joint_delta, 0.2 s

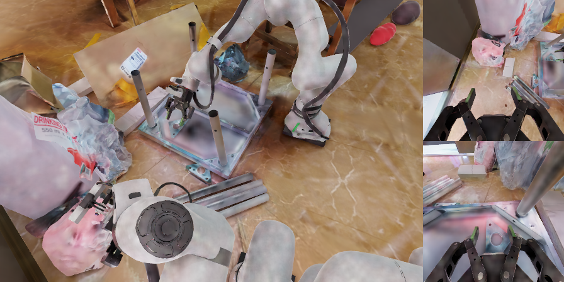R joints -47 60 61 -125 16 164 -100, 558 -107 69, 7 80 -59, 99 -12 -5, 71. L joints 5 -63 6 -160 1 127 10, 351 441 412, 50 0 -87, 0 -100 0, 85. Camera 100 490 1024, 22 -50 -84, -92 -40 0

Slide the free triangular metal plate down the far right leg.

R501542491516490518470515 L500500500500500500500501
